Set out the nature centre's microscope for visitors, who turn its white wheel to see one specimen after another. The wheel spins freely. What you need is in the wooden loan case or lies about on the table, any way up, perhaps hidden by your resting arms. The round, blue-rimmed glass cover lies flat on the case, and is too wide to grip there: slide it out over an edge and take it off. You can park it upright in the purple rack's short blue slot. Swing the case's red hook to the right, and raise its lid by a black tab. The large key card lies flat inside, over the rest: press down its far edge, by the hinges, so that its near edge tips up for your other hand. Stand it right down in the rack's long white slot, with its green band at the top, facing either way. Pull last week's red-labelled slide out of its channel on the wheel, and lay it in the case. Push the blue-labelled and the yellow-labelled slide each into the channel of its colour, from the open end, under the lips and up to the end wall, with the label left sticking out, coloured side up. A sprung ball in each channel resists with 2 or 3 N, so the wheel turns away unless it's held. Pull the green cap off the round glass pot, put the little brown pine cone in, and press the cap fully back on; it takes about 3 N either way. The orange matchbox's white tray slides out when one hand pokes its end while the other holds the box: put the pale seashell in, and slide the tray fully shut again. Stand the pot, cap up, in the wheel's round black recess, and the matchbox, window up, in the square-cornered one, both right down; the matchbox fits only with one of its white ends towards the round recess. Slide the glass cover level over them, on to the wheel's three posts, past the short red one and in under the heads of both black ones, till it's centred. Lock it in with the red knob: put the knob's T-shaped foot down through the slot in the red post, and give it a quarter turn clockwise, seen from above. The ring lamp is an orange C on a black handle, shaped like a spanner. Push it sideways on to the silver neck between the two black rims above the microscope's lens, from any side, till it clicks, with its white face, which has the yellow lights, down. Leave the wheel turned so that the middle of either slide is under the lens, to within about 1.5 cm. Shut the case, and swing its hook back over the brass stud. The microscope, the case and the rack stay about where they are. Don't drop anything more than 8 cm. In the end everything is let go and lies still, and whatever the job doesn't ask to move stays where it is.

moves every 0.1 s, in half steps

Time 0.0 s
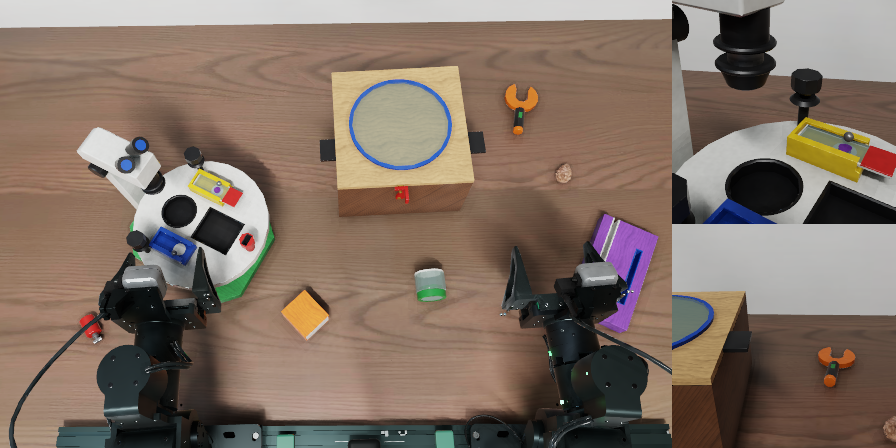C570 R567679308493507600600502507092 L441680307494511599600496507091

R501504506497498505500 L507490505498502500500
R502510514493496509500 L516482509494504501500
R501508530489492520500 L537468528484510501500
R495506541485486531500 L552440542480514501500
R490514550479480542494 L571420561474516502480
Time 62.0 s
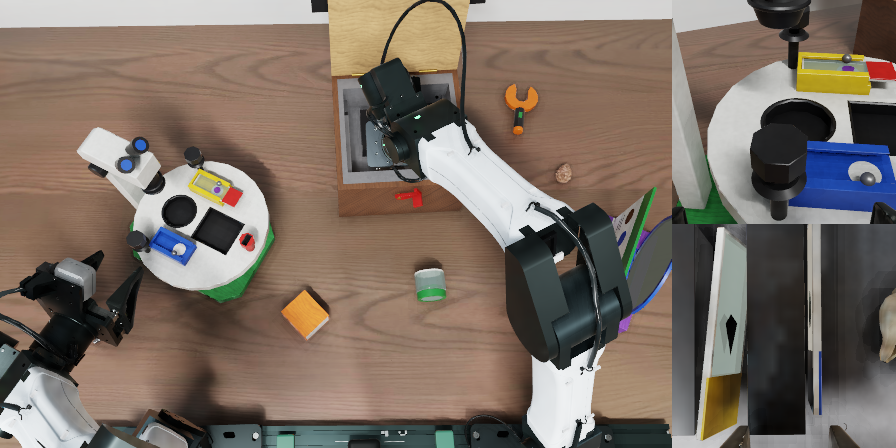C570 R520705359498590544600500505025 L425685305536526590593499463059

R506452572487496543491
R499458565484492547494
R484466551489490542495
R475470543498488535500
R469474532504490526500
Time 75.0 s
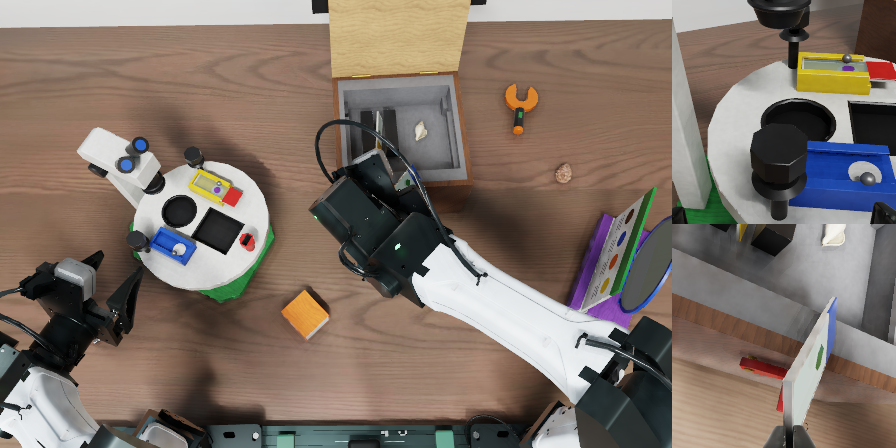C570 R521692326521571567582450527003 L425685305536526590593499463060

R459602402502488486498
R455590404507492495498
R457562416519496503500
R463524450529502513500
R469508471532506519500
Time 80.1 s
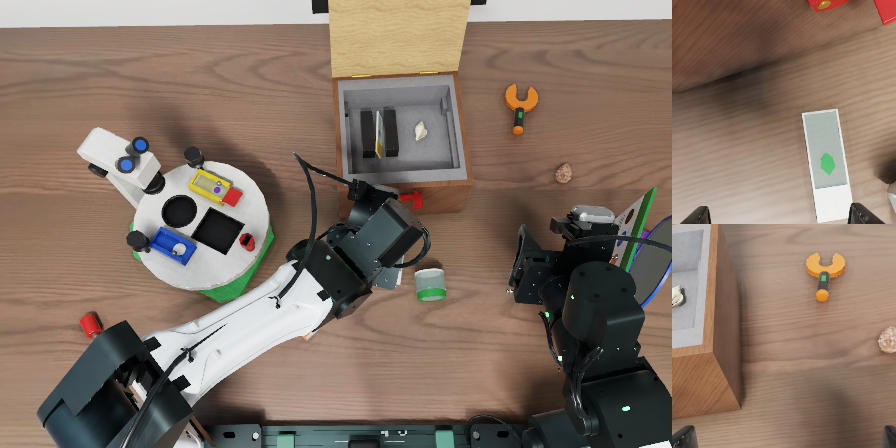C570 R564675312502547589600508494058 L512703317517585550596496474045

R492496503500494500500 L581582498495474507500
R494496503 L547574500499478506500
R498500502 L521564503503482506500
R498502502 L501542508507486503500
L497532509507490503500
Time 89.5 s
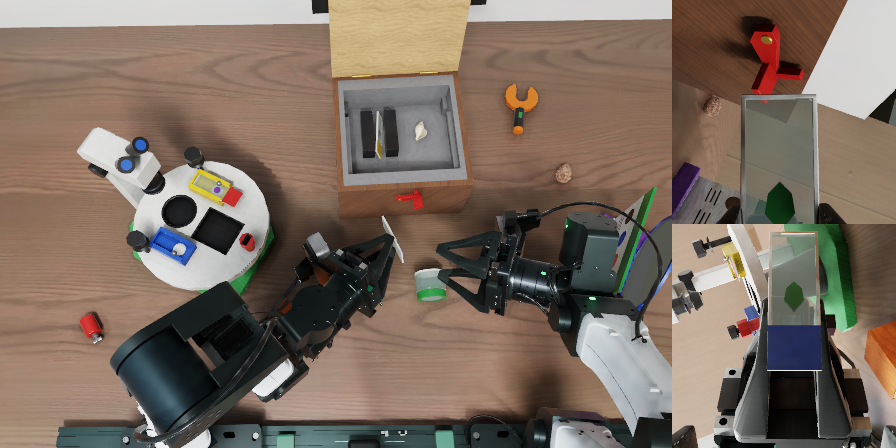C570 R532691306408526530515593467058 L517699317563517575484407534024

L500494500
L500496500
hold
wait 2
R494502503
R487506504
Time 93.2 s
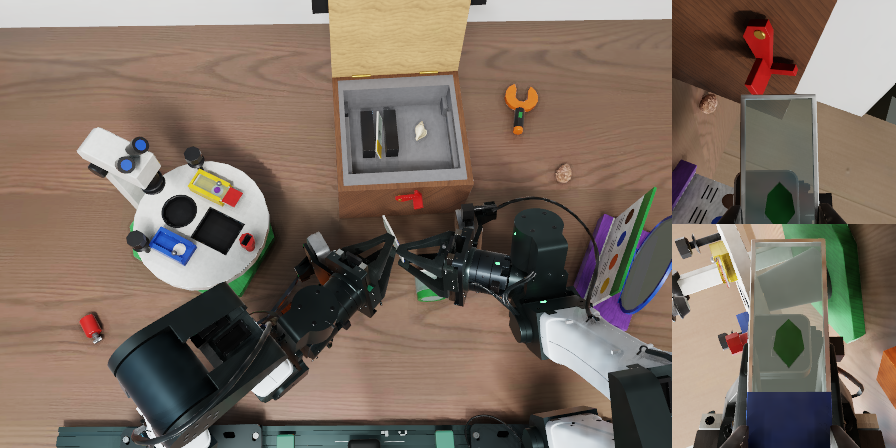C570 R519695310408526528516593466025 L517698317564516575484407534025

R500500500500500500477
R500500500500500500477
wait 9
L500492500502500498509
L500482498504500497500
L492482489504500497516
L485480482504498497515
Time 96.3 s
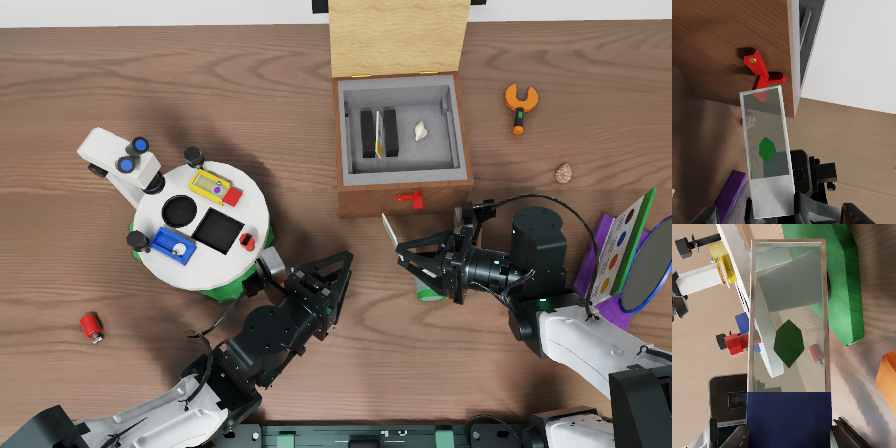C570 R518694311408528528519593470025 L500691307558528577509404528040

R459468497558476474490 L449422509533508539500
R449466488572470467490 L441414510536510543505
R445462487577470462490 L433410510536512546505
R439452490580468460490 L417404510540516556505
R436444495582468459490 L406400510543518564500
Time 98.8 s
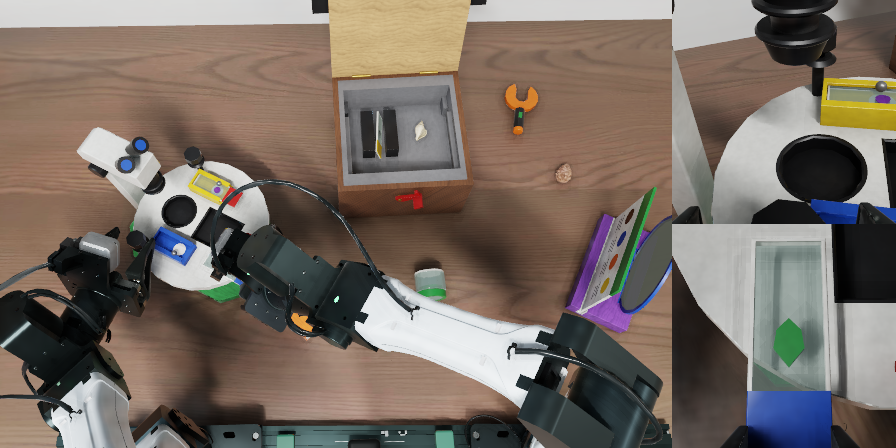C570 R466697301442576529545501589025 L428686315526525593596504472050

R488492502 L499514508494494489500
R488494502 L499510504494496491500
R490496500 L498510502494498491500
R494498499 L500508502495500493500
R496498501 L500508502497500492500
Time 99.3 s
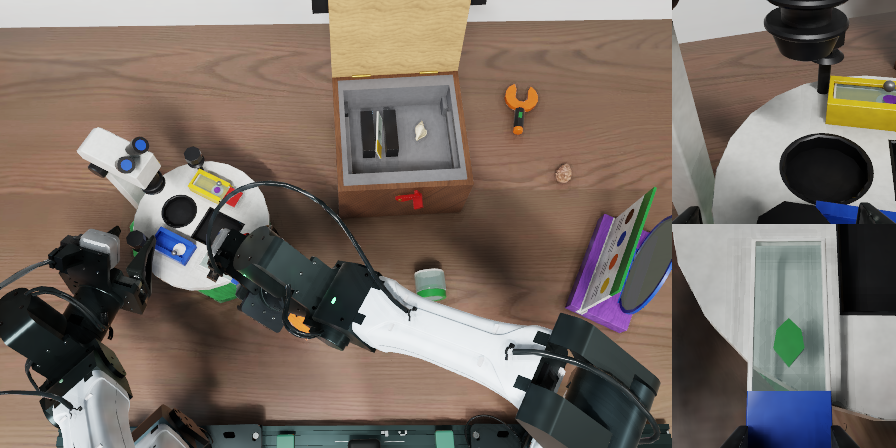C570 R465696301441575530545500589025 L428686316525526593596503474050

R496498503 L500506502497500494500
hold
hold
hold
hold
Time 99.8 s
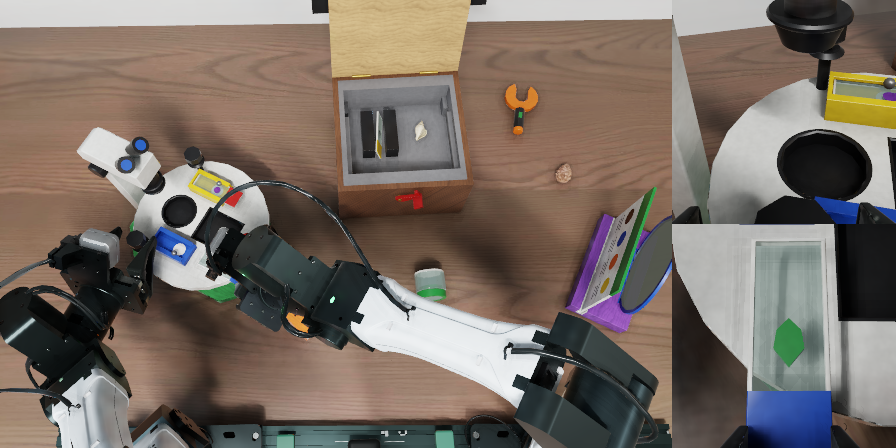C570 R465696302441575530545500589025 L428687316525526593596500474050

L500498502500500500495
L500496502500500500495
L498498500500500500494
L498498500500500500494
L498502500500500500494
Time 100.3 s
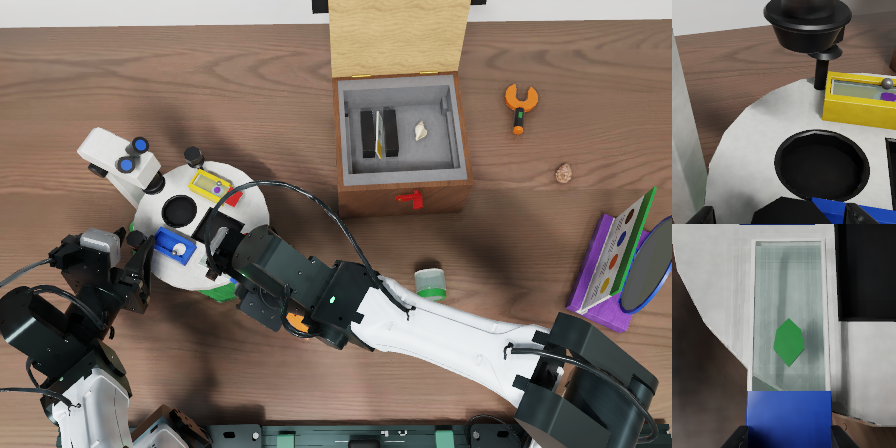C570 R465696302441575530545500589025 L428687316526526593596499473042

L498504500500500500494
L498504500502500502494
L498500500502500502494
L500504498500500500494
L502504498500500500494
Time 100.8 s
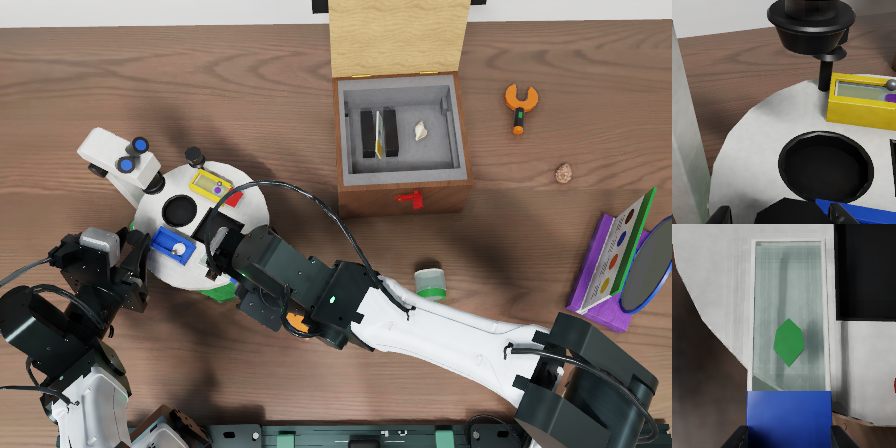C570 R465696302441575530545500589025 L428687317526526593596500473031

L500504498500500500494
L500504498500498500494
L500504498500498500494
L500504498498498500494
L500504498498498498495
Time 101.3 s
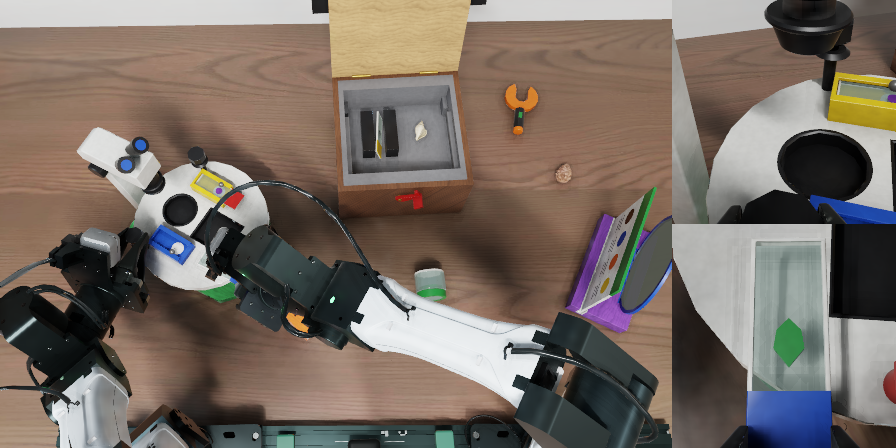C570 R465696302441575530545500589025 L428687317526526593596500473025

L500504498498498500495
L500504498498498500507
L500504498
L500504498
L500504498
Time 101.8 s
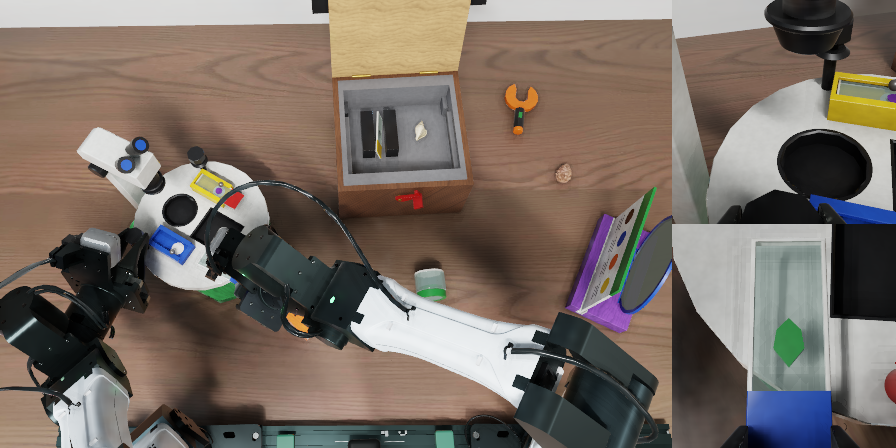C570 R465696302441575530545500589025 L428687317526526593596500473025

hold
hold
hold
R498500498498502498490
R493500497497504496490
R489502496495508493490
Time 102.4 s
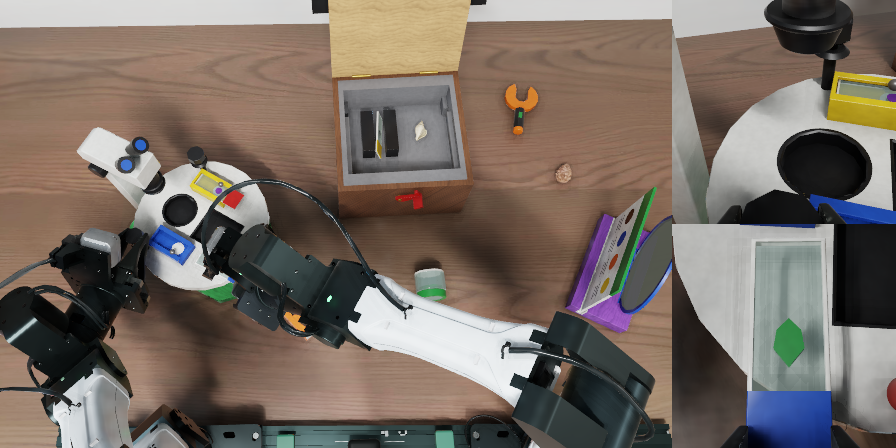C570 R464695302442576530545500589025 L428687316525526593596500474025

R487504494492510491490
R489504496493512493490
R494502499495512495490
R498502500495510497490
R502502502498506498490
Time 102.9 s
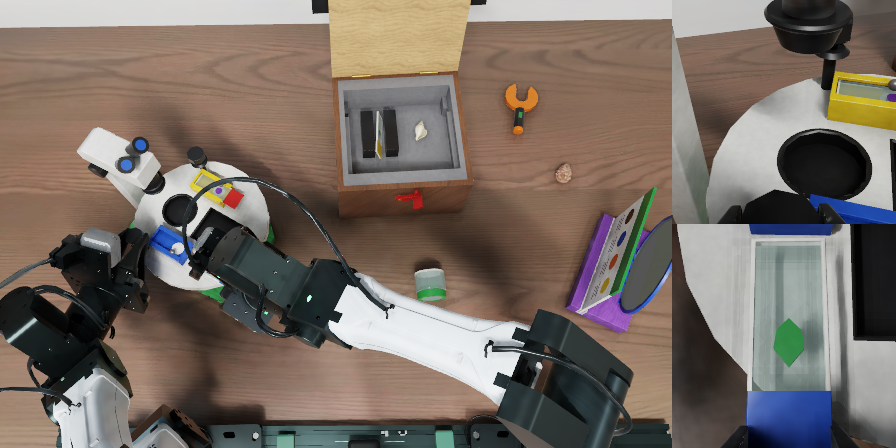C570 R461696301446578530548501588025 L428687316525526593596500474025

R504504501
R506504499
R506504499
R506504499
R504504499
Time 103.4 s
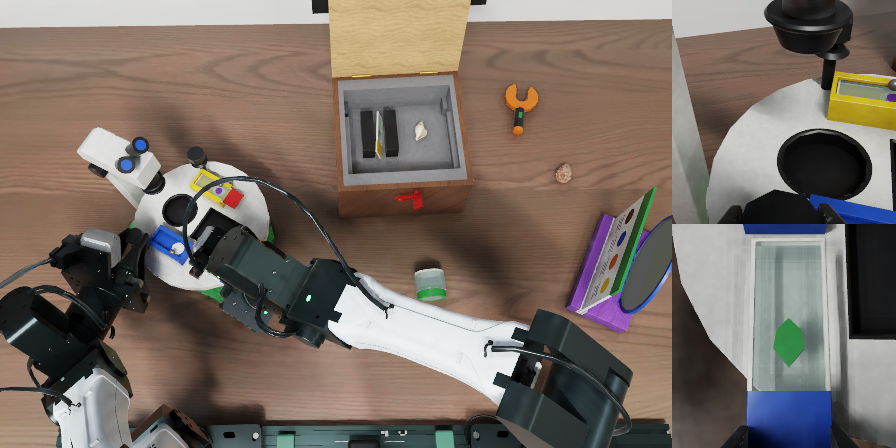C570 R461696301446579530550501587025 L428687316525526593596500474025

R504502497
R502502498
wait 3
R500502500
R498502500
R494502503
R490502504
R489502504
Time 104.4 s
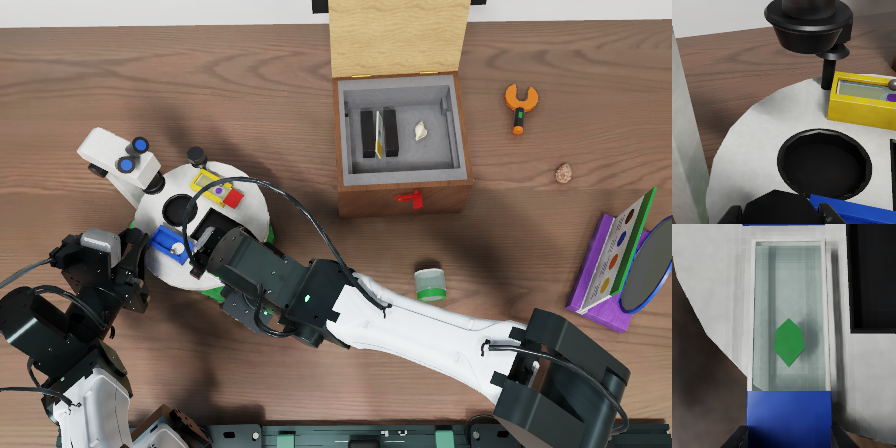C570 R461697301447580530550501587025 L428687316525526593596500474025

R489496504
R490492504
R493492505
R493494505
R492494503
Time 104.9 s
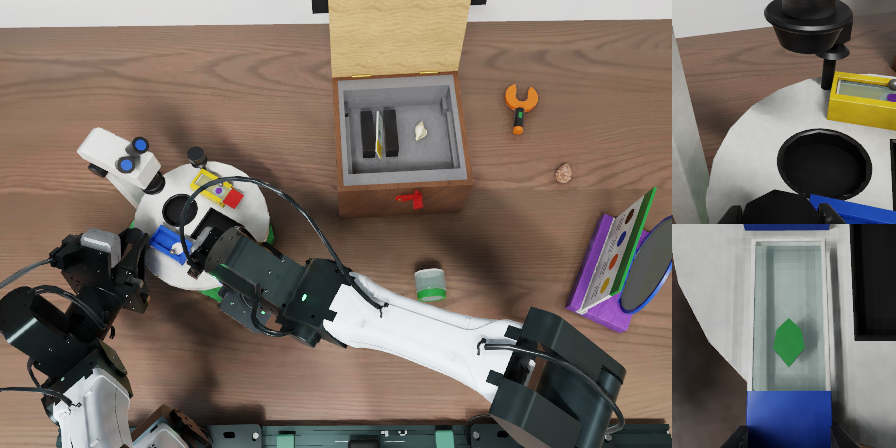C570 R461697301447579530550501587025 L428687316525526593596500474025

R494494503
R496498503
hold
hold
hold
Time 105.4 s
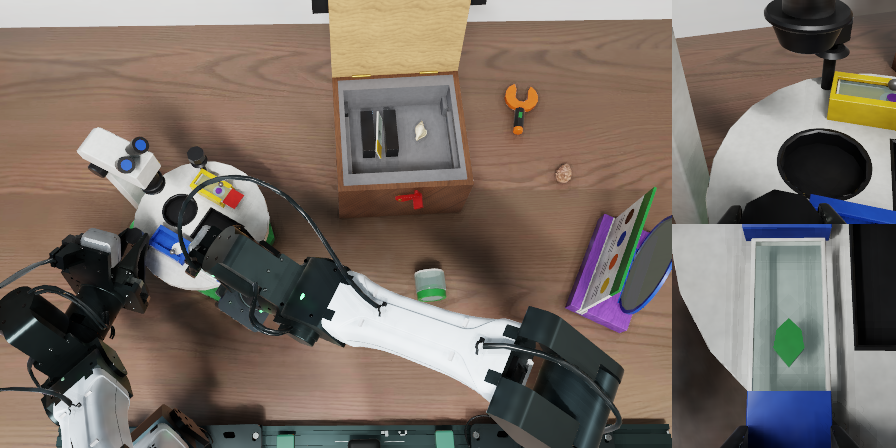C570 R460696301447579530550501587025 L428687316525526593596500474025

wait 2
R502506500502502498490
R506516497
R494508501504502499490
R483500507505502503490
R481500509
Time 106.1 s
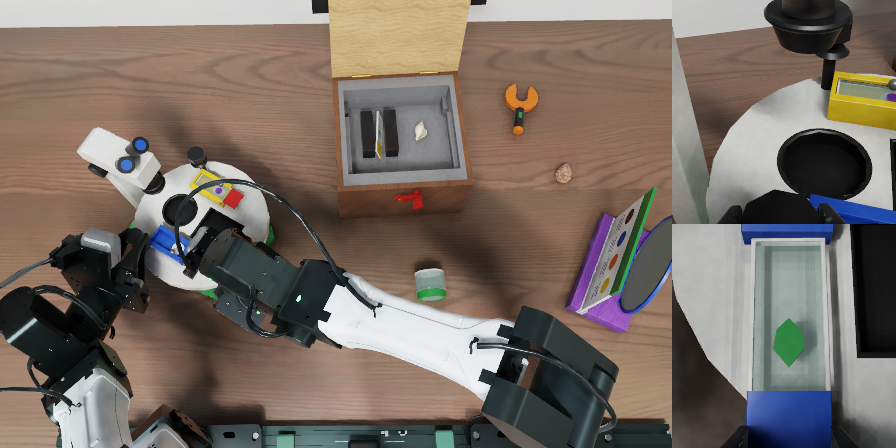C570 R459697302447579532550499586025 L428687316525526593596500474025

R482496511
R485492509
R483494509
R483494509
R483492509
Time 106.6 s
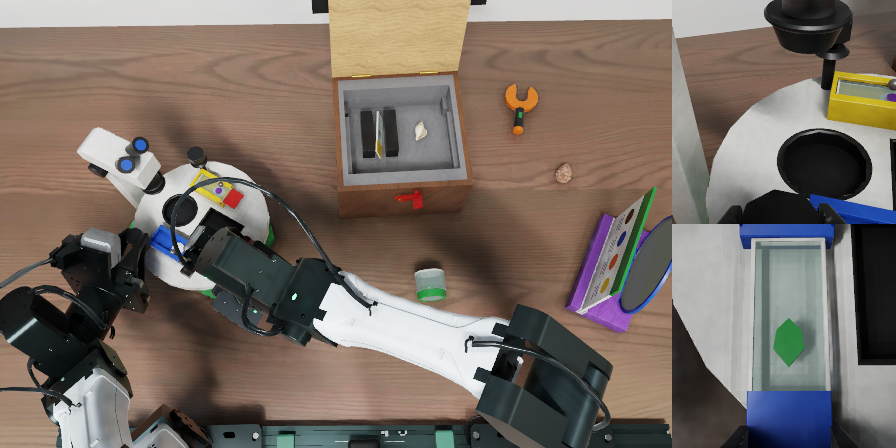C570 R459697302448580531551499586025 L428687316525526593596500474025

R483492509
R483492509
R483492509
R483492509
R483494509
R483492509
R483492509
R483492509
R483492509
R483492509
R483492509
R493496505503502504490
R504500499
R507500495501500504490
R513502492
R503486495503500506490
R494472499503500508490
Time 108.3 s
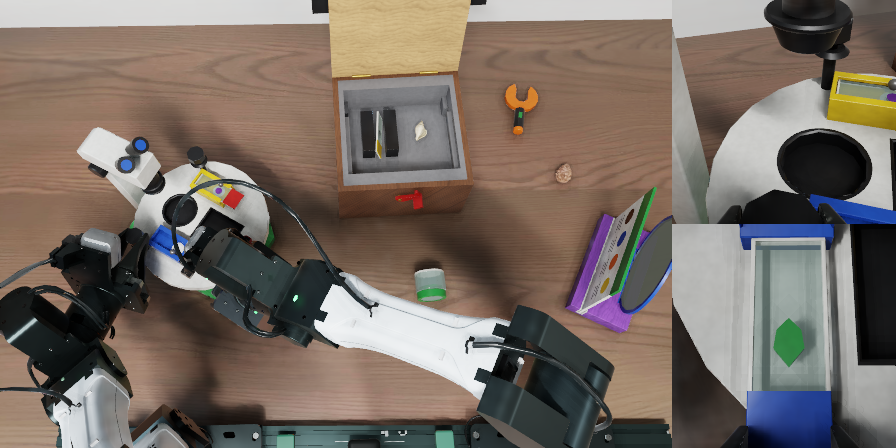C570 R459697302448579532551499586025 L428687316525526593596500474025

R496480501501500506490
R496490503501500504490
R496490503
R496490503
R496490503
R496490503
R496490501
R496490503
R496490503
R496490501
R496490501
R496492501
R496492501
R496492501
R496492503
R498492502
R498492502
R498492500
R496492501
R498492500
R498492502
R498492502
R498492500
R506504497500500498490
R515516493497500496490
R517516491
R518516489
R511504492500500498490
R506492497500502500490
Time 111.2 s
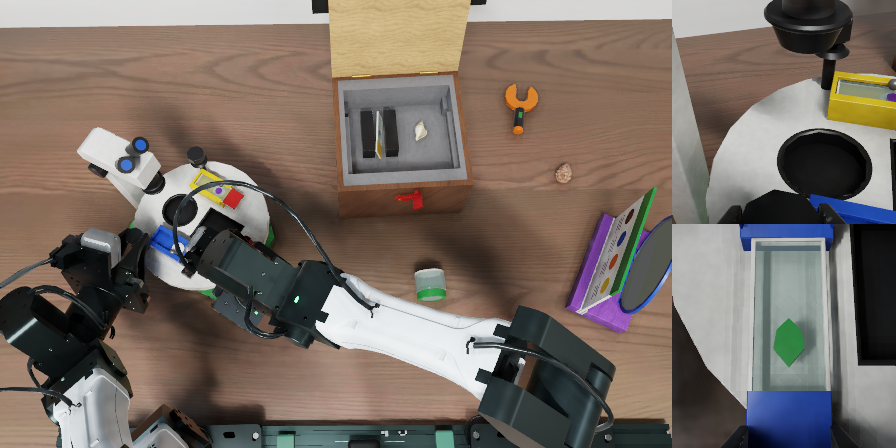C570 R459697302447578532551499586025 L428687316525526593596500474025

R506492497
R506492497
R506492497
R506492497
R506492497
R506494497
R506496497
R508510497
R508520497499498494490
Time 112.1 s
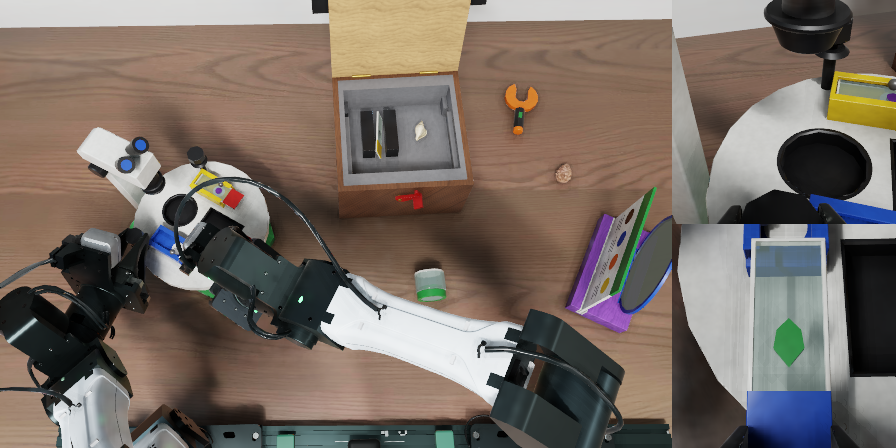C570 R458694302445576533552500586025 L428687316525526593596500474025

R508520497499498494490
R508520497499498494490
R508520497499498494490
R508520497499498494490
R511520492497498494490
R516520489497498494490
R527518481497498494490
R536510475
R536496475498498500490
R531486478
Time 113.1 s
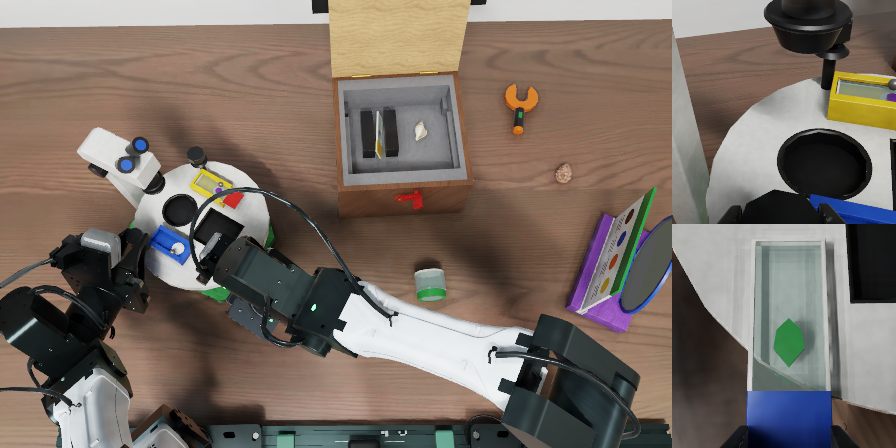C570 R464697299448579532551499586025 L428687316525526593596500474025

R501484496499498506490
R476490512501498506490
R467494518501498506490
R463496521
R477504510
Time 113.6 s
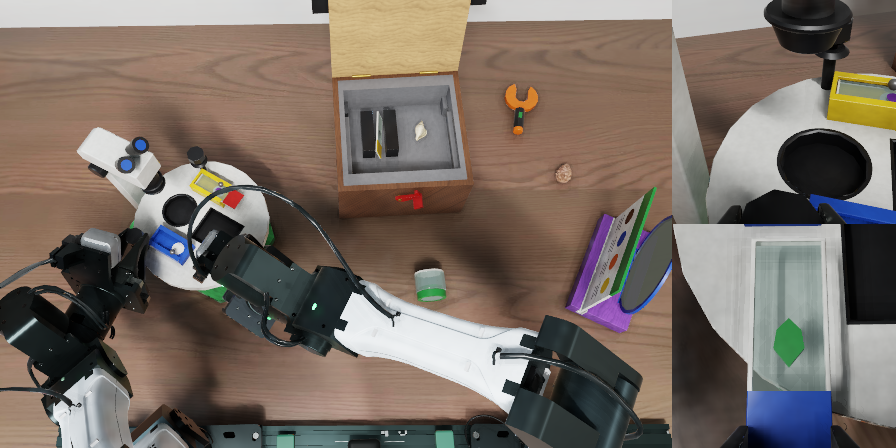C570 R463695300446578533551499586025 L428687316525526593596500474025

R490506502498498500490
R492504501
R492504503
R492504503
R492504503
R492504503
R492504501
R492502501
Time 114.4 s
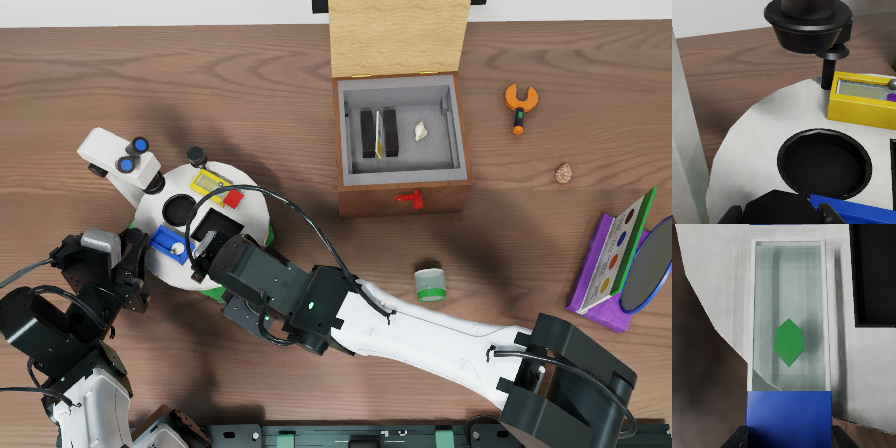C570 R462696300446578532551500586025 L428687316525526593596500474025

R494500503
R496498503
hold
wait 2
R497496505502502500490
R493494509
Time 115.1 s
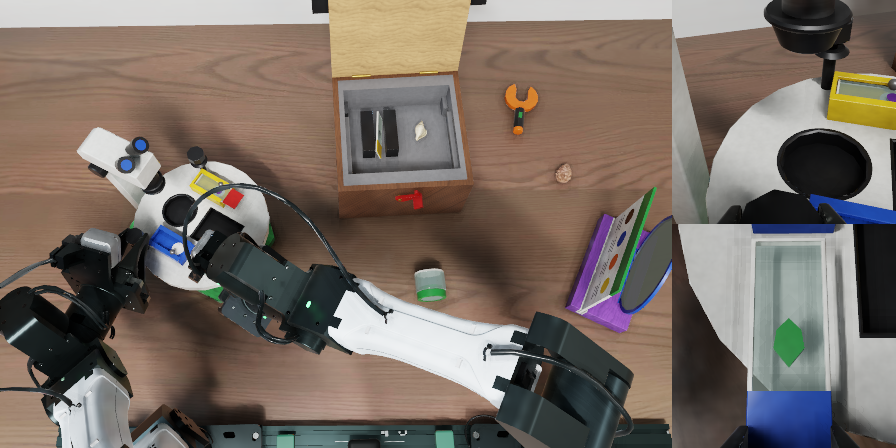C570 R460696300445578531550500587025 L428687316525526593596500474025

R486496515504502499490
R482500515
R484504515
R488506514
R495506509
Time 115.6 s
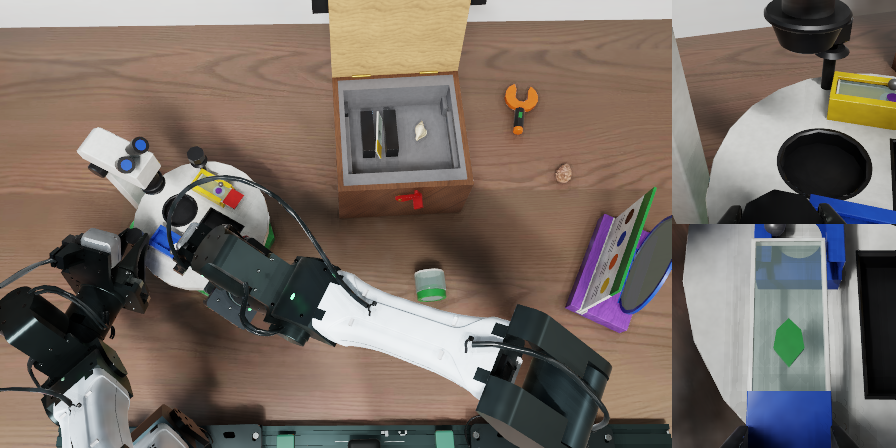C570 R456695303444577532550500587025 L428687316525526593596500474025

R499508506
R505508503
R505506503
R507506503
R507506503
R507506503
R507506503
R506506501
R506506501
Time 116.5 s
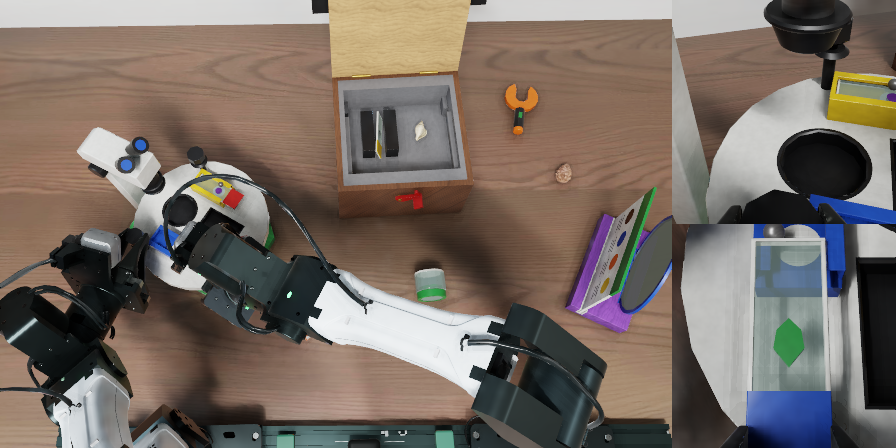C570 R455695303445577532550500587025 L428687316525526593596500474025

R504506501
R504506501
R504506499
R504506499
R504506499
R502506498
R502506498
R502506498
R502506500
R502506500
R502506498
R511508494497500496490
R521510490
R526510487
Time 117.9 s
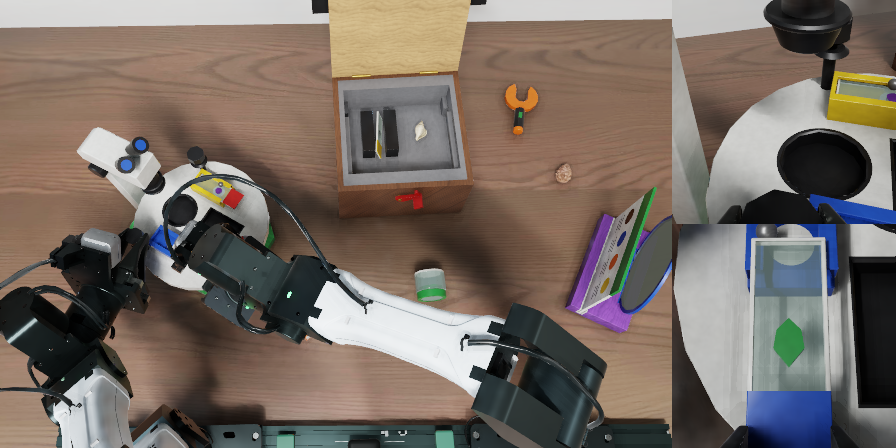C570 R456695303445577533551499586025 L428687316525526593596500474025

R532508484
R531508482
R528508483
R524510486
R520510486
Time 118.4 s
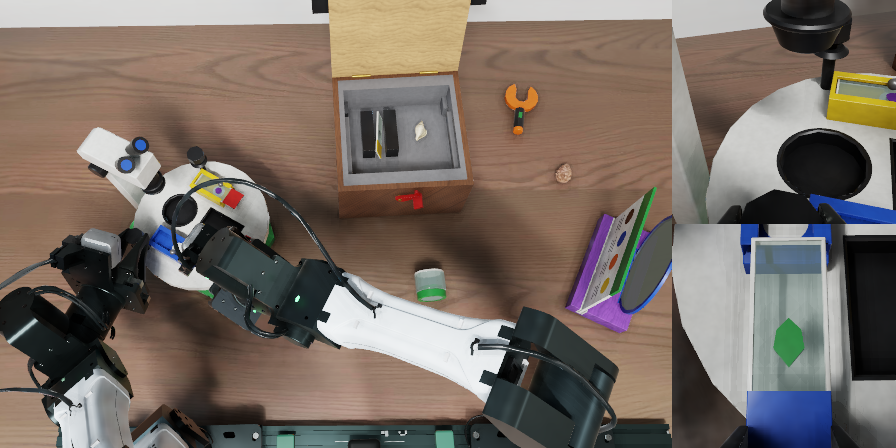C570 R458695303446577533551498586025 L428687316525526593596500474025

R518522487495500495490
R518534489495500493490
R500508498498500500490
R490492502501500506490
R490492502
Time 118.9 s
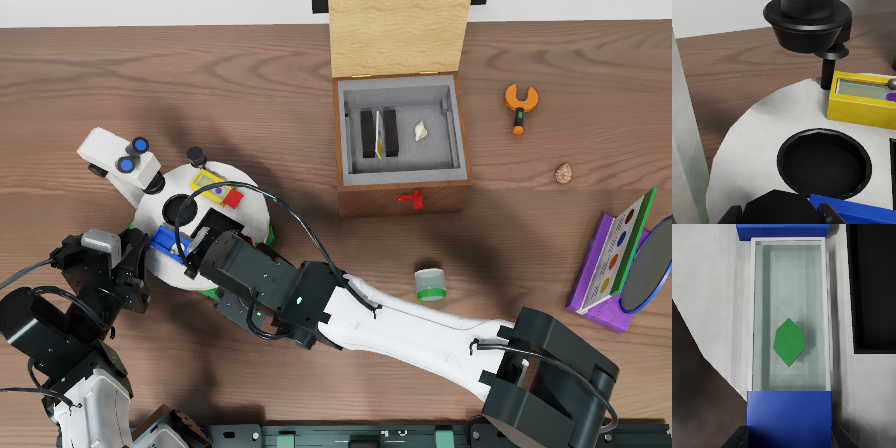C570 R460697302448579533551498586025 L428687316525526593596500474025

R490492502
R492492501
R492492501
R492492501
R492492499
R494492499
